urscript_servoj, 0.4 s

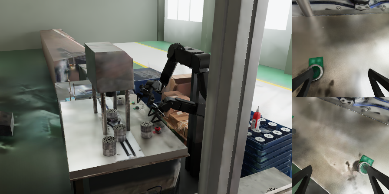R joints -17 15 49 -115 -19 -25 69, 377 2 59, 57 42 -71, 51 -85 -9, 99. L joints -2 -20 -5 113 24 4 -61, 402 228 27, 70 -18 -69, -18 -98 8, 99. Camera 1005 1739 780, -33 -88 -34, -94 35 0
servoj([-0.2995, 0.2556, 0.8490, -2.0032, -0.3358, -0.4406, 1.1966]) # right
rq_move(2) # right
servoj([-0.0431, -0.3515, -0.0866, 1.9793, 0.4234, 0.0745, -1.0654]) # left
rq_move(3) # left

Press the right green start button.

servoj([-0.2904, 0.2613, 0.8514, -1.9913, -0.3390, -0.4367, 1.1718]) # right
rq_move(1) # right
servoj([-0.0203, -0.3652, -0.0641, 2.0866, 0.4494, 0.1082, -1.2131]) # left
rq_move(1) # left
